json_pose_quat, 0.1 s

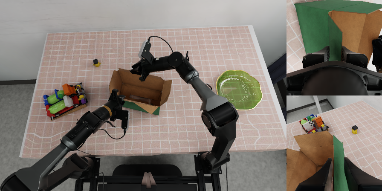R 407 44 217, 18 81 -56, 95 -29 -11, 19. L 270 100 183, 62 -38 -69, 68 -18 71, 21. Camera -6 1 915, 37 0 -93, -4 -100 -2
{"right": {"position": [0.407, 0.044, 0.217], "rotation": [0.318, -0.724, -0.504, -0.348], "gripper": 0.019}, "left": {"position": [0.270, 0.100, 0.183], "rotation": [0.362, 0.752, 0.529, 0.155], "gripper": 0.021}}

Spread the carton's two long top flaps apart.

{"right": {"position": [0.419, 0.037, 0.211], "rotation": [0.321, -0.727, -0.502, -0.340], "gripper": 0.005}, "left": {"position": [0.265, 0.100, 0.183], "rotation": [0.373, 0.748, 0.527, 0.156], "gripper": 0.004}}
